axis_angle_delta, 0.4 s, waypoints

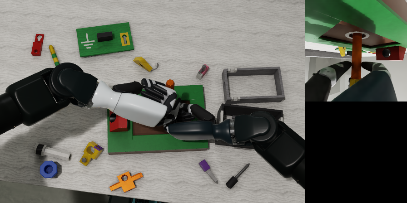R 499 2 89, 57 68 -46, -77 64 -2, 16, tips -7 75 199, 0 110 196, -12 80 139, -35 88 135, -57 99 133. L 502 -3 192, 69 -54 -47, -62 -78 -1, 30, tips -15 81 184, -7 164 173, 5 111 123, 28 117 119, 51 127 115. Camera 196 -3 1006, 33 5 -94, 14 -99 0

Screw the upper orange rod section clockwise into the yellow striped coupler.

right position: -0.1 -0.2 0.0; rotation: -0.01 -0.01 -1.00 14.9; gripper: 0.0; index: 0.0 0.0 0.0
left position: -0.5 -0.1 0.0; rotation: -0.01 0.03 1.00 14.3; gripper: 3.7; index: 0.0 -0.1 0.0
